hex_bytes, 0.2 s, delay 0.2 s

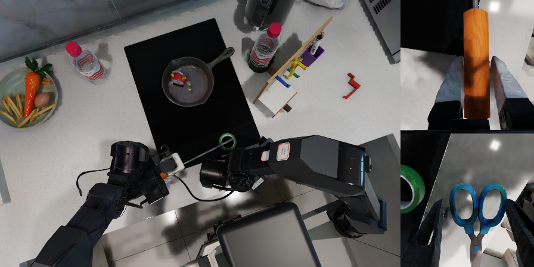R 132 854 42, 21 96 20, 68 0 -74, 53. L -91 790 20, 36 91 19, 47 -1 -88, 22. Camera 906, 0 99 16, 100 0 0

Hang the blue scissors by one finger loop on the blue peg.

8F27DB75B91F8C46BCE0D800800800800800800FF4
